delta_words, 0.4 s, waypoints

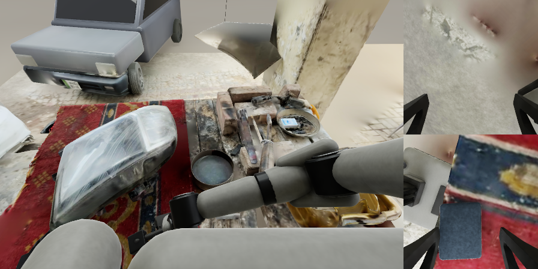R -101 638 169, -23 97 -11, -39 1 92, 63. L -483 762 -64, -33 92 -21, 70 39 59, 89. Base. Camera 661, -1 72 69, 100 1 0

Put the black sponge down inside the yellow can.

R right 5 down 2 near 5 tipaway 0 open 1 L right 0 B500500500
